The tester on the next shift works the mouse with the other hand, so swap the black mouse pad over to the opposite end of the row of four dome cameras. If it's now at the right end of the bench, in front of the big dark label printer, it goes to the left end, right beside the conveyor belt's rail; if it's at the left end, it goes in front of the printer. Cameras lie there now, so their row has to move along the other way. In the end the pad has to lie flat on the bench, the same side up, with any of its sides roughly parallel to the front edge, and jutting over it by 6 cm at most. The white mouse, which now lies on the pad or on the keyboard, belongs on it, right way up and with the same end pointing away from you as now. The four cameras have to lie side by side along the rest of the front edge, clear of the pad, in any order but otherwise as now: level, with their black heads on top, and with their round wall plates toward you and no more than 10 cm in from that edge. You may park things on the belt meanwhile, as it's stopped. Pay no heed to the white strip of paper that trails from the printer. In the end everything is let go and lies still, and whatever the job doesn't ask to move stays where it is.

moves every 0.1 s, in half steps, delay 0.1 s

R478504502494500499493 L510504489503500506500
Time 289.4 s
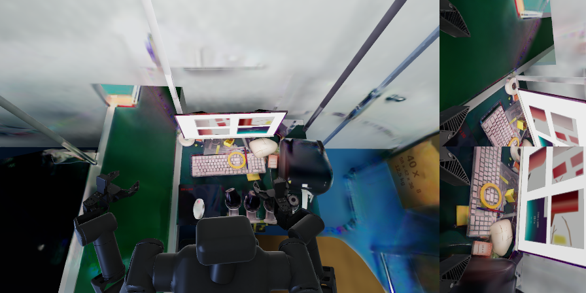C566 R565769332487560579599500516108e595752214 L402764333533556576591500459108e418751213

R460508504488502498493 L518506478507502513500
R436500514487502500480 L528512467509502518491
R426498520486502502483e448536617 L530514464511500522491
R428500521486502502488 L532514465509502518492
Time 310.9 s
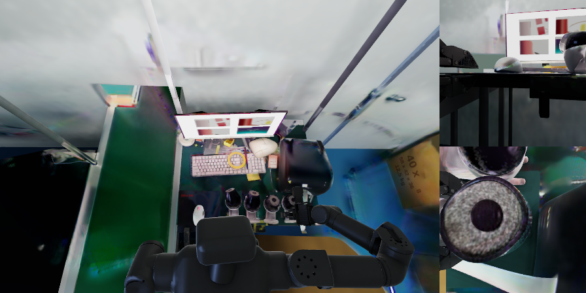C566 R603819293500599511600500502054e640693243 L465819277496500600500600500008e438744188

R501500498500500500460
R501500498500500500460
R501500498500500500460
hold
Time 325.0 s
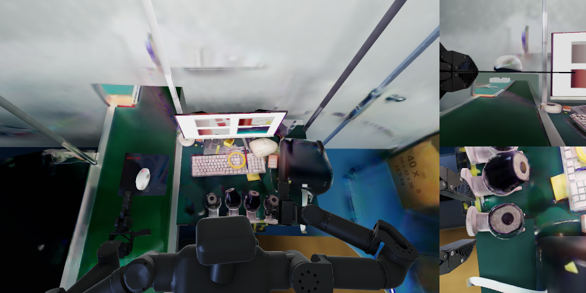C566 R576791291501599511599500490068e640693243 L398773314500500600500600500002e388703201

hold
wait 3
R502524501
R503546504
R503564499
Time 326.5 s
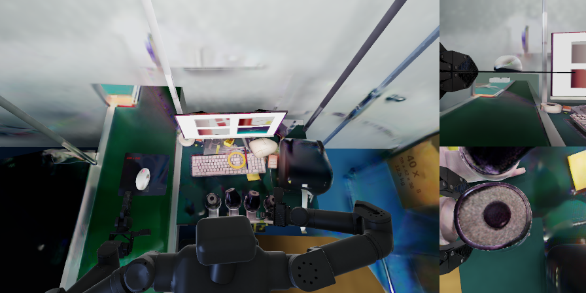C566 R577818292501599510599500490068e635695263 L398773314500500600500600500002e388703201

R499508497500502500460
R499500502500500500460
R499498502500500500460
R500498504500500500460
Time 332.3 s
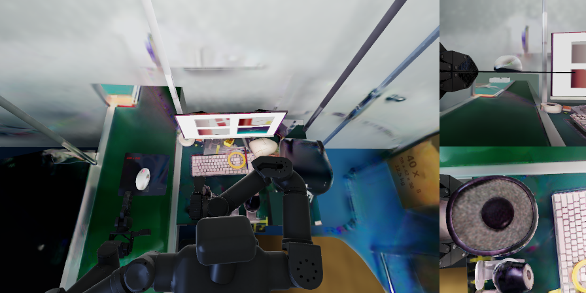C566 R486780294500599511600500497055e562697312 L398773314500500600500600500002e388703201

R462524500e468532492
R457546500498498499490
R454552498
R475564496
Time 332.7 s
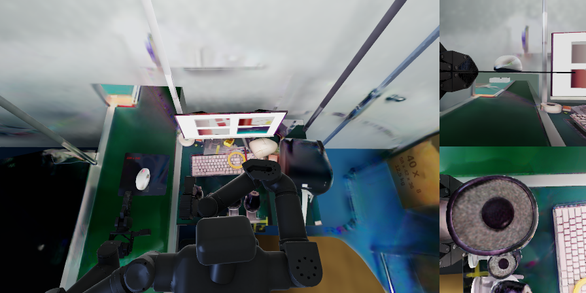C566 R476786296500599513600500500055e555706309 L398773314500500600500600500002e388703201

R490576486
R498574490
R501574494
R501572494
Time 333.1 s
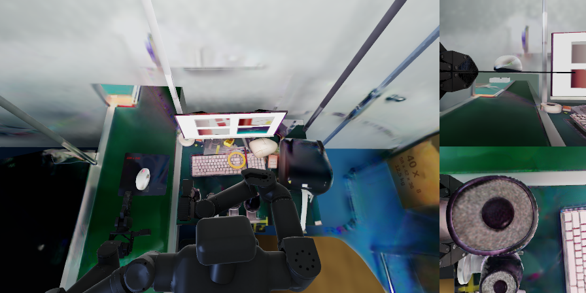C566 R474800296500599511600500499055e554721304 L398773314500500600500600500002e388703201

R504564493
R503544495
R502536496
R499534497
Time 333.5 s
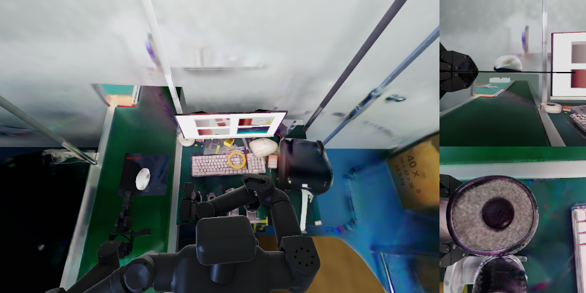C566 R474809295500599511600500499055e555727300 L398773314500500600500600500002e388703201

R501532494
R500526496
R499514497
R499512497
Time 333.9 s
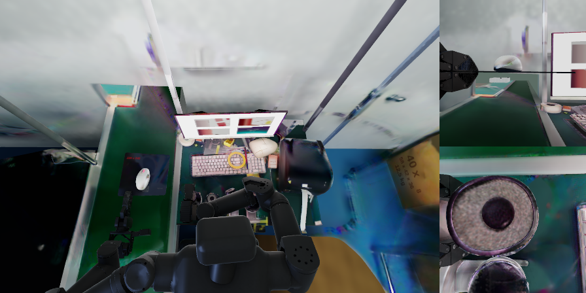C566 R474814295500599510600500498055e555731298 L398773314500500600500600500002e388703201

R498514499
R500516500
R499514497
R498514499
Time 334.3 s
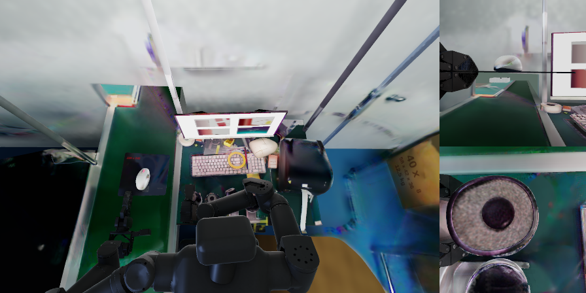C566 R474817295500599510600500498055e555732297 L398773314500500600500600500002e388703201

R499512497
R499506497
hold
R498502499502500501514
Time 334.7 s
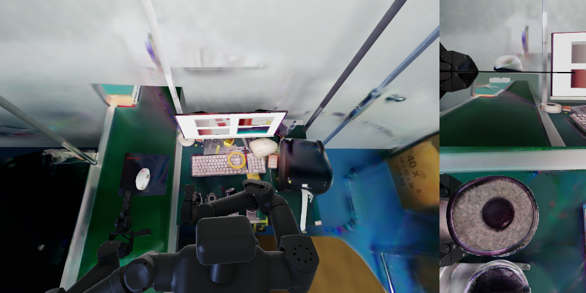C566 R474818295501599510600499499055e555733296 L398773314500500600500600500002e388703201

R498502499502500501511
R501502498500500500509
hold
hold
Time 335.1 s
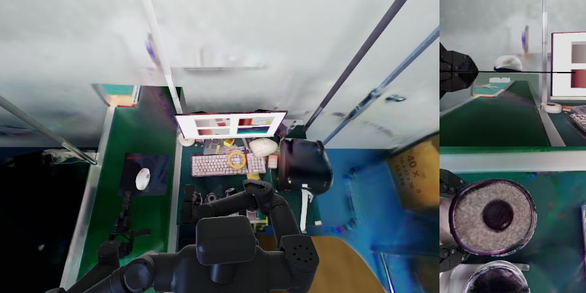C566 R474818295500599511600500499064e555733296 L398773314500500600500600500002e388703201

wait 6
R500478500
R500454500
R497432505
R496424507
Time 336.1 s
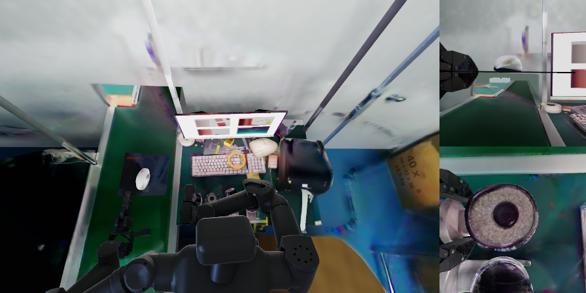C566 R475811294501599510600499499064e555731298 L398773314500500600500600500002e388703201

R496422507
R498452508e495454527
R498452508e493448530
R504436509
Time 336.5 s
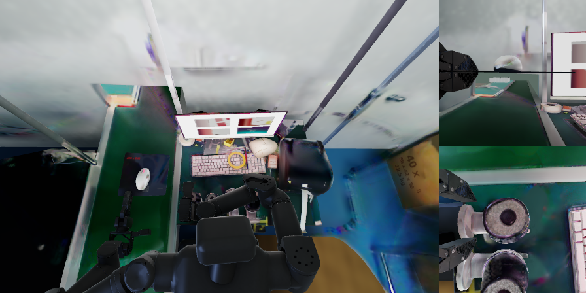C566 R475800294501600510600500498064e555724302 L398773314500500600500600500002e388703201

R499422506
R496446507
R513452514506504505500
R529444513509508509500e534446525
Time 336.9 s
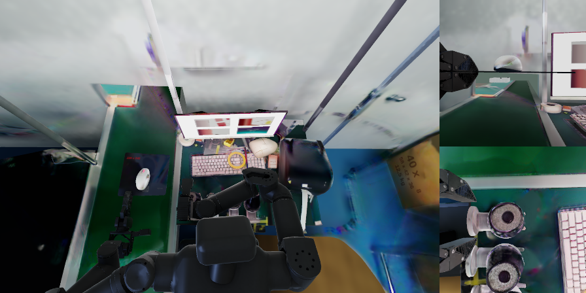C566 R475788294499599511600501497064e557716306 L398773314500500600500600500002e388703201

R539436516510508512500e545438526
R525460513508504506500
R537478515509506509493
R556482518512512515493e565466509
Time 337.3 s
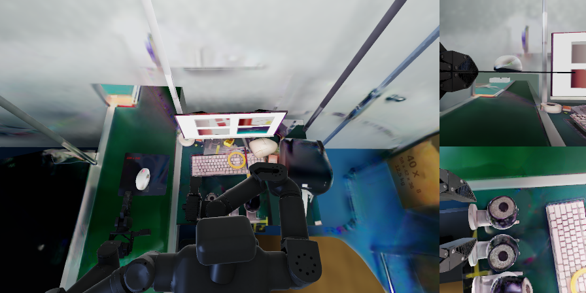C566 R481779297492598517599509493063e565708310 L398773314500500600500600500002e388703201

R562484519512514515495e565456509
R563484522515512515494
R568486522517512515495
R564492515511512513500
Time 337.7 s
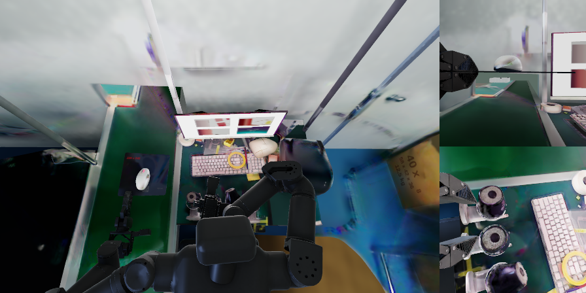C566 R494776301481594529596524484055e578703310 L398773314500500600500600500002e388703201

R563492513510512514494e557468491
R567488519514514516495e560464489
R565490518512512511500
R564492515511512513494
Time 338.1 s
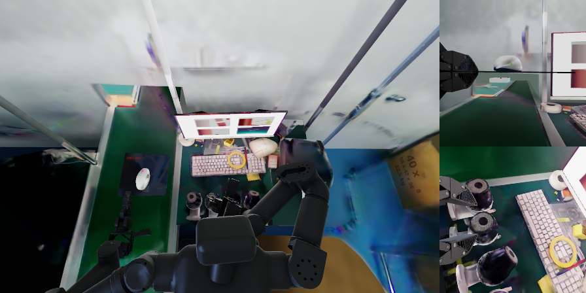C566 R505773305474588539591536479050e591699307 L398773314500500600500600500002e388703201

R568488517514514516495
R566496512511514513500
R566496512511514513494 L517500507
R570492516511514517495e603514428 L535498511
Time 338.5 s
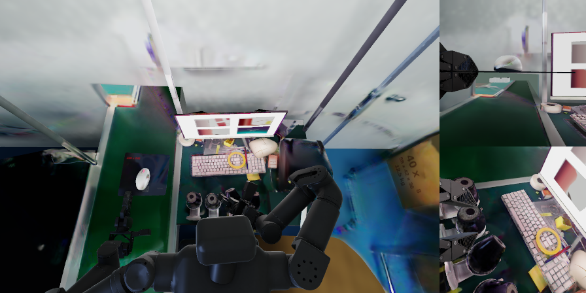C566 R517770308467580551583550476045e604699300 L399773314499500600499600500002e388704201

R565498514509514514500e600514421 L540496514501502498499
R552500513510516512500 L552494518501504498499
R536500512512514515500 L565496523500506500499
R537504510510514514500 L569494523
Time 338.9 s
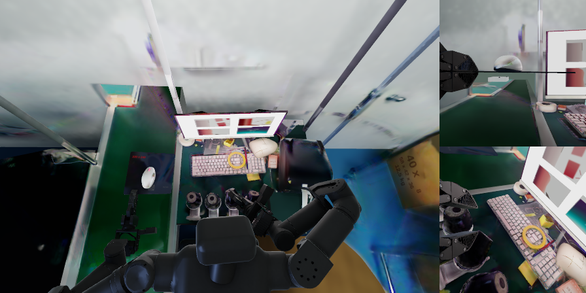C566 R526768312463570561573563474041e618702288 L409773317501501600499600499002e388707202

R531508509509514514495e533532450 L567494524
R521506511510514514495e524540454 L571494524501504498499
R516504513510514514500 L573490525501506498499
R512504511512514515500 L570490525
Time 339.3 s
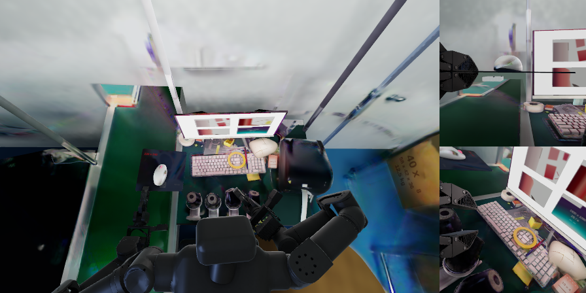C566 R531768314462561570563572472037e623709280 L422773321503501600499600499002e389713205

R509504514513514518500 L573492525503504499499
R506508510510512516500e503548463 L571492524504504497499
R502506510512512515500e503552456 L568492524
R505504512514516516500 L570490525501504498499
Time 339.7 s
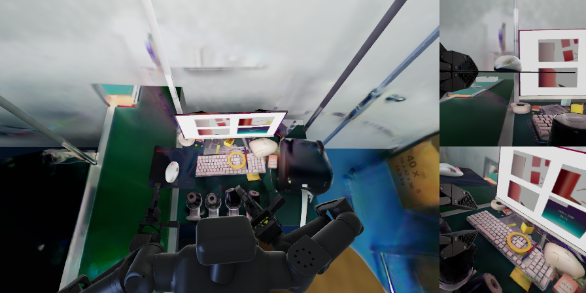C566 R532767317462548579551582475037e623718275 L436772325506501600499600499002e392722207

R503508508510514516500 L568490524
R498508508510512516500e487548468 L568490524503504499499
R496504512514512516500e487552460 L571492524
R501508512512514515500 L567494524503504499499
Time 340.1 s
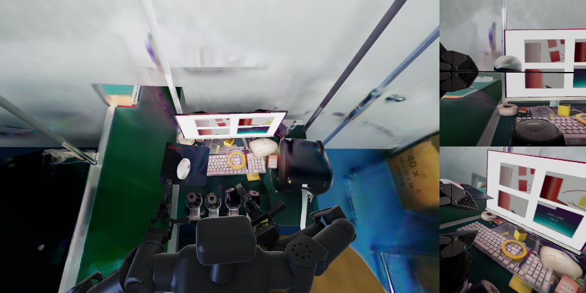C566 R532767319464537585540589478037e620727270 L448771329508501600499600499002e398731208

R497506510511514517500 L567494524
R494502511513514518500 L568494524501504498499
R493504510512512515500e482546452 L567494524
R497508510510514514500 L567492524503504499499
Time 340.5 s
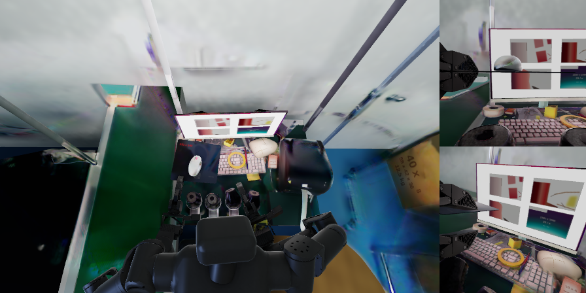C566 R531768322469523592525596485037e615737263 L463771334511501599500600499002e407742211

R496506512511514517500 L569494523
R494506511511514517500 L567494524500504500499
R495506509510514514500e473536452 L563494522
R495504509509512514500 L555492520503504499499e544530511
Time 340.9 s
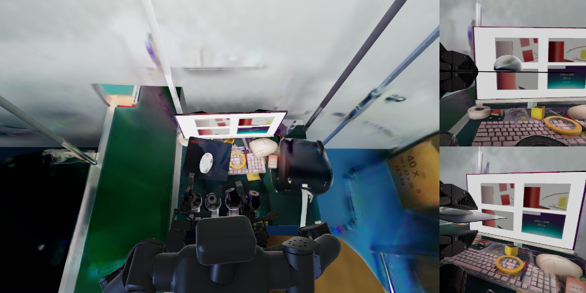C566 R530768324475512596514599491037e611744256 L475771337513501599499600499002e414749214

R496504507507510513500 L548494516
R498502508506508510500e486520459 L536496514
R499502506505506507500e493514453 L526494511
R504506505503506504500 L522496509
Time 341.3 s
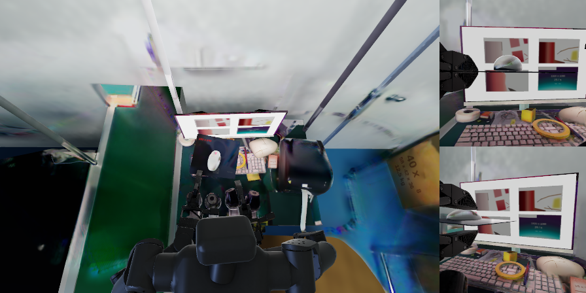C566 R529768325480504598504600496037e607749248 L484770340515500599500600500002e422754216

R500504504503504504500 L519496507
R497500505e491510466 L518496505500502500499
R498500504503502504500e493508458 L515496506
R505506503 L512496506
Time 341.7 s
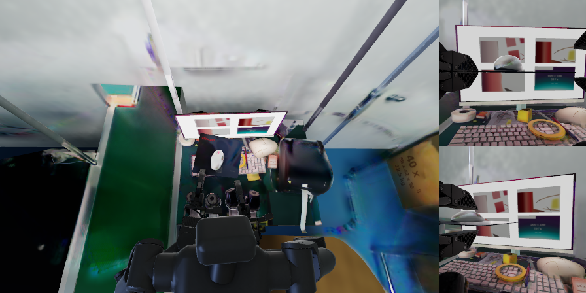C566 R528768326481502598502600498037e606751243 L487770341515501599500600499002e424755217

R501504503501504503500 L513496505
R500500504e488508467 L513496505
R500502504504502502500e490506459 L515496506
R506506501 L510496503
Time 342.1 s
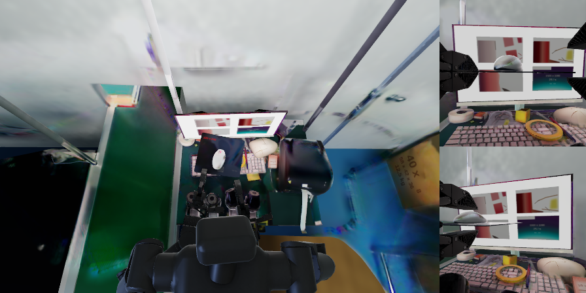C566 R528768326483500599500600500037e604752237 L490770342515501599500600499002e426756218

R504504502 L504496500
L502496501
L502496501
L502496501
L502496501
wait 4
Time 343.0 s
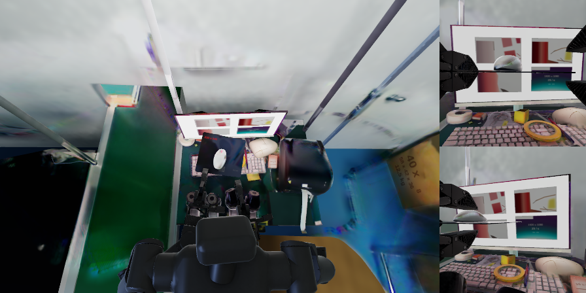C566 R529769326484500599500600500037e603752236 L490770342516501599500600500002e427757218

R495500518500500500492
R490500536500500500492
R490496545500500500486
R490496540500500500490e484508496
R492496532502500501493e484508487
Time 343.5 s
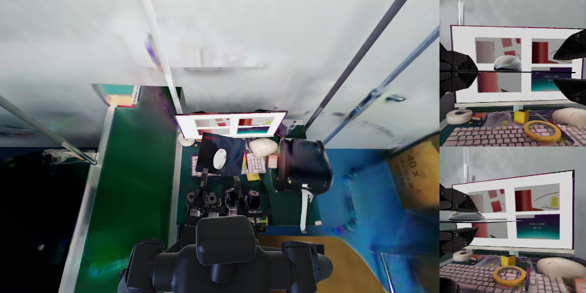C566 R526769334483500598500600500024e602753238 L490770342516500599500600500002e427757219

R501502521
R500502518500502500493
R496500516500500500494
R496498516
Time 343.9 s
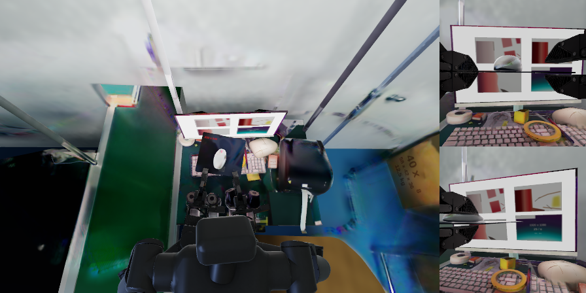C566 R525769338484500599500600500017e600754238 L490770342516500599500600500002e427757219

R498500512
R498500512
R496500512
R496498512e493504496
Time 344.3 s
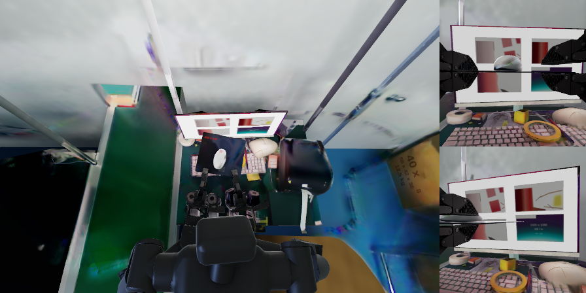C566 R525769340484500599500600500016e599755239 L490770342516500599500600500002e427757219

R498498508e494504495
R504500502500502500491
R501502498500500500491
R498502499498500499494
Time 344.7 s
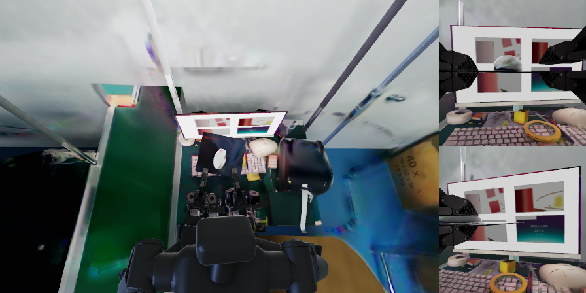C566 R525769341484500599500600500011e598755239 L490770342516500599500600500002e427757219

hold
hold
hold
hold
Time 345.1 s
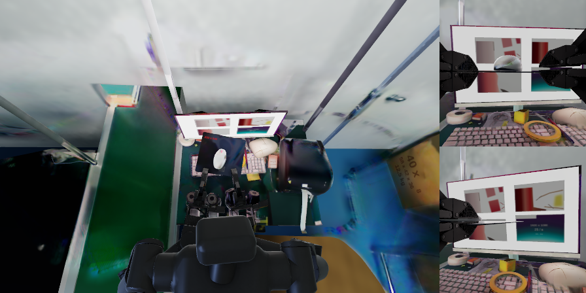C566 R525769341484500599500600500006e598755239 L490770342516500599500600500002e427757219

R500500500500500500494
R500500500500500500494
hold
hold
